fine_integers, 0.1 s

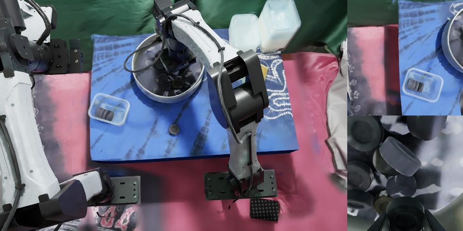R 350 -39 80, -4 -2 -100, 42 -91 0, 30. L 277 239 306, 46 -1 -89, -2 -100 1, 98. Camera -46 -12 869, 30 0 -95, -5 -100 -1
35008,-3937,8045,30553,6797,-665,2985,27739,23868,30588,30412,-224,7446,9820

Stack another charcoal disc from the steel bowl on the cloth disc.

28796,-2597,12257,29876,9563,-139,2510,27745,23866,30606,30408,-227,7457,9820
